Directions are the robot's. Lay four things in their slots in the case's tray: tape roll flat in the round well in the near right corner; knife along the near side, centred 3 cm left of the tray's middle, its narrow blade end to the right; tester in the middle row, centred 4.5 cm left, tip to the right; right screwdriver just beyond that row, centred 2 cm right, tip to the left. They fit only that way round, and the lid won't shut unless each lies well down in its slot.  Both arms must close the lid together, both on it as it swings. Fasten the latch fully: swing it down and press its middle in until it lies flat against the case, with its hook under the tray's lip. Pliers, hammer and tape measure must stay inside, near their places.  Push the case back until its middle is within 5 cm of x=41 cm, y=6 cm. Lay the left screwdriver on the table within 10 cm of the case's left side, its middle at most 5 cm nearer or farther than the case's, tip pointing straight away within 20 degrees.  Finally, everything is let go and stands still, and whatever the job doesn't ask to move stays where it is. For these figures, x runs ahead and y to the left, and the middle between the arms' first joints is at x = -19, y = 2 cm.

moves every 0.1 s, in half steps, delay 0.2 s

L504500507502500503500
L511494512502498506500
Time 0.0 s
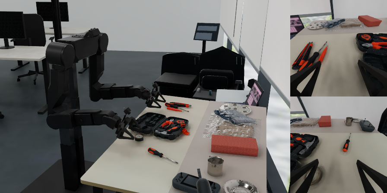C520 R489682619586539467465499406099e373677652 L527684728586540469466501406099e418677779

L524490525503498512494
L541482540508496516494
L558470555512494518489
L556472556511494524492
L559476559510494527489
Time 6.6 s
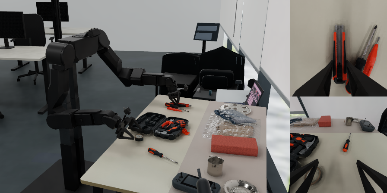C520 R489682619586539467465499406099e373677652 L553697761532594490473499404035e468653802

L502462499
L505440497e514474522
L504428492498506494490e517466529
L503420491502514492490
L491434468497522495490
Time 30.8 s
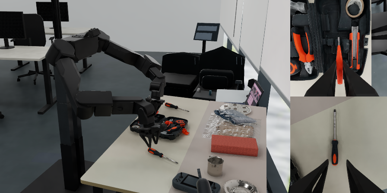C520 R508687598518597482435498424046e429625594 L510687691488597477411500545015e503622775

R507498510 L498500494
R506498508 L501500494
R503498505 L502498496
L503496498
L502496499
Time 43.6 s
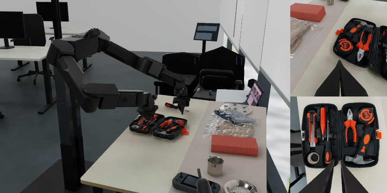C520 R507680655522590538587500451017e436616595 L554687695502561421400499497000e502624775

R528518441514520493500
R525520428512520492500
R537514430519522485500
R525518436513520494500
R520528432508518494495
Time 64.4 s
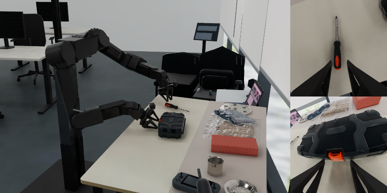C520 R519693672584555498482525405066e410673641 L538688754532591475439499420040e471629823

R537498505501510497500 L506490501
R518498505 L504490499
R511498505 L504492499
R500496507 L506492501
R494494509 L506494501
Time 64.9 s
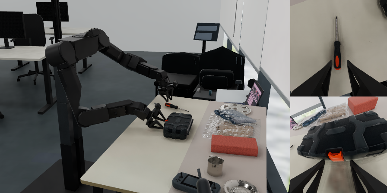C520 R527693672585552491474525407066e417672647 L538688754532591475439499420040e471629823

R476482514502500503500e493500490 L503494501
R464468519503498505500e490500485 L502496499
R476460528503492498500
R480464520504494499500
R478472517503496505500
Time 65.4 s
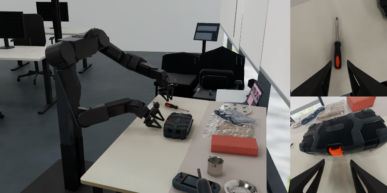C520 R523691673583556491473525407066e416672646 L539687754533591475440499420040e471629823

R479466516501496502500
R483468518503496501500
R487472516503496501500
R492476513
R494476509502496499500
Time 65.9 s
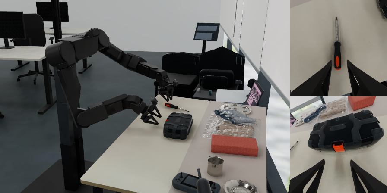C520 R518687674579561493473525407066e415672644 L539687754533591475440499420040e471629823

R492476513
R492472510502498499500
R493472512503496501500
R499474510
R503476508498498494500
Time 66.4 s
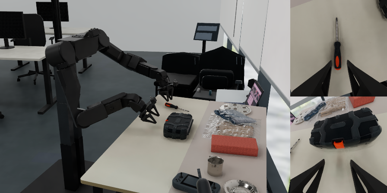C520 R516686675577564495472525407066e415672644 L539687754533591475440499420040e471629823

R503482508
R502484511
R502484511
R502484511
R503486508
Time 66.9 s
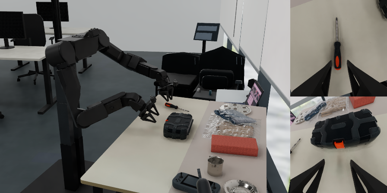C520 R515685675577564495473525407066e416671643 L539687754533591475440499420040e471629823

R502490503
R501496502
R499498503
hold
hold
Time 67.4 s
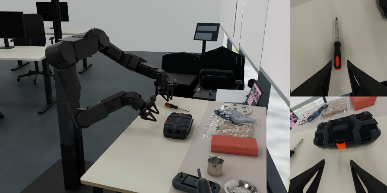C520 R516683676578563495474525407066e416671643 L539687754533591475440499420040e471629823

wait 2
L502510503
L503522505
L504534509
L502544513
L496546508
L492538506
L489534505
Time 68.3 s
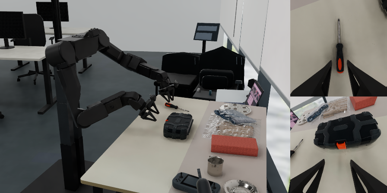C520 R516683676578563496474525407066e416671643 L541689754535590474439500420040e471630822

L489534502
L488538503
L487538502
L488532503
L488532503
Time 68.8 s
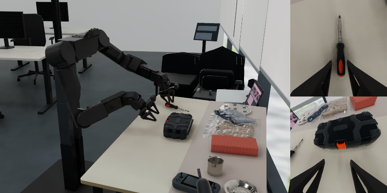C520 R516683676578563495474525407066e416671643 L541693755535590474440500420040e471631821

L489530502
L488528501
L487526502
L489522502
L489522502
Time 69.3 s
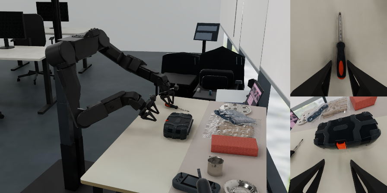C520 R516683676578563495474525407066e416671643 L541695755535590474440500420040e471632821

L489520502
L488520501
L491516501
L494510502
hold
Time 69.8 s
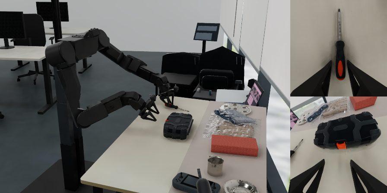C520 R516683676578563495474525407066e416671643 L540697755533591474440500420040e471632821

hold
hold
L500500500500500500472
L500498500500500500472
L500500500500500500485
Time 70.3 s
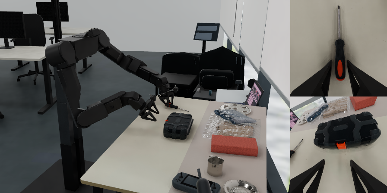C520 R516683676578563495474525407066e416671643 L540698755533591474440500420034e471633821

L500498500500500500487
L500492500500500500487
L500486500500500500487
L501472502
L502456499
L506442498
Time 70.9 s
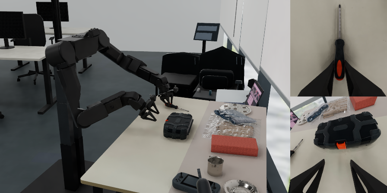C520 R516683676578563495474525407066e416671643 L539698755532591475440500420026e471632821

L510436501
L516442499496500493490
L518448495496500493490
L518462488497496495490
L519468478497494495490
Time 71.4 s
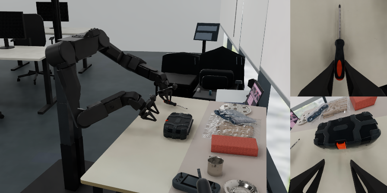C520 R516683676578563495474525407066e416671643 L537692755531592476439500421026e471630822

L522472450496492493490
L520476422494492494490
L517478402493492497490
L516482408495490496490
L516482427495492496490
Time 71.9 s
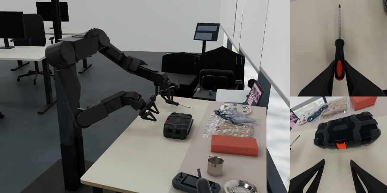C520 R516683676578563495474525407066e416671643 L540690748534592479447500415026e474634817

L517484431496492498490
L521486431499488498490
L520486432498490497490e523524437
L516490427498492497490e522524432
L518494433497486499490
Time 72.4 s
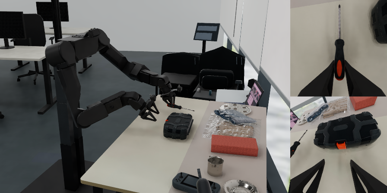C520 R516683676578563495474525407066e416671643 L542689731536591482456500410026e480642802

L520488443497490499490
L518496447498494497490
L518512459501492497490
L514528474500492500490
L510530479
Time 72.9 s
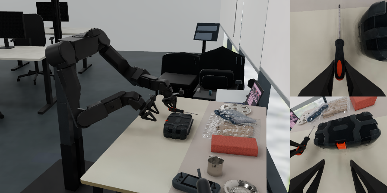C520 R516683676578563495474525407066e416671643 L544692717538591485464499407026e483647788

L511524498
L509524506
L504516502
L499510498
L499508498498500501520
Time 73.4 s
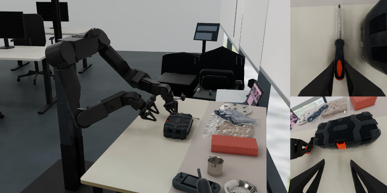C520 R516683676578563495474525407066e416671643 L546698714540591486466500406026e483649783

L499510498499500503520
L497508499499498503516
hold
L499494498
L499488498
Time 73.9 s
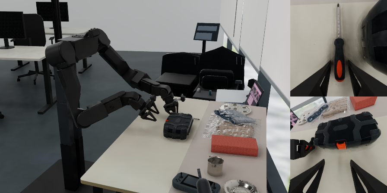C520 R516683676578563495474525407066e416671643 L546699714540591486466500406044e483650782

L499472498
L502456499
L499436503
L497422514498502494500
L497420524499502491500
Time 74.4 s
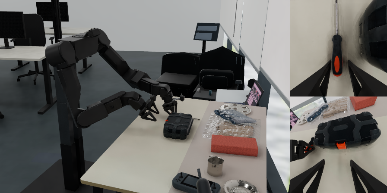C520 R516683676578563495474525407066e416671643 L543696713535593486467498406045e483649784

L491428523497502492500
L490446514498502494500
L493460514e510474527
L498474508e511478519
L506480506
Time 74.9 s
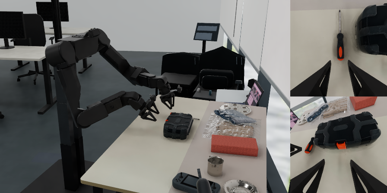C520 R516683676578563495474525407066e416671643 L539685718537592486467499406045e484646789

L511480498
L509482499
L509482499
L509482499
L507484500
L504492502
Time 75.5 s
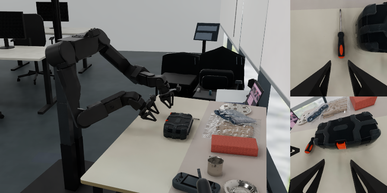C520 R516683676578563495474525407066e416671643 L539684718538592486466500406045e484644791

L502498503
hold
hold
hold
hold
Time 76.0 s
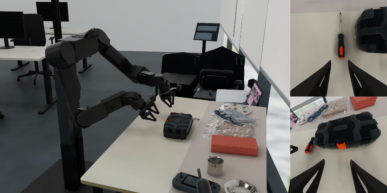C520 R516683676578563495474525407066e416671643 L540683719539591486466500406045e485644791

hold
hold
hold
hold
hold
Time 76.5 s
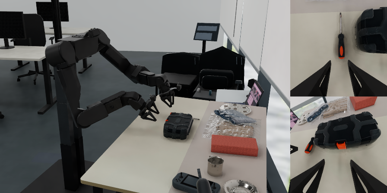C520 R516683676578563495474525407066e416671643 L540682719539591486466500406045e485644791

hold
hold
hold
hold
hold
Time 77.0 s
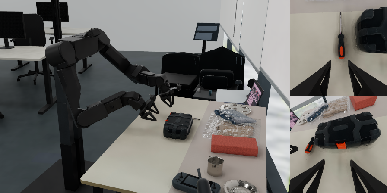C520 R516683676578563495474525407066e416671643 L540682719539591486466500406045e485644791

done
